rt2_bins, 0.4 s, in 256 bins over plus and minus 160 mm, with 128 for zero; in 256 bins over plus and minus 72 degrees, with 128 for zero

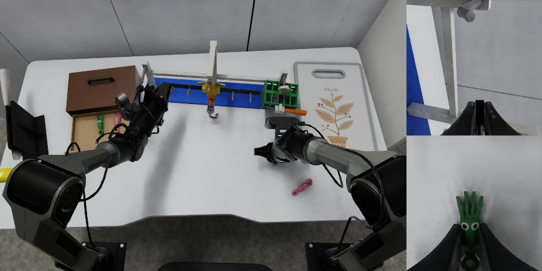R 300 -185 17, 28 0 -96, -2 -100 0, 15. L 444 133 162, 92 -33 -19, 20 2 98, 7. Camera 3 -5 844, 40 4 -92, 0 -100 -4

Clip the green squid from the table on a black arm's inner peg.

0 129 128 130 128 128 128 255 128 128 128 128 128 128 255
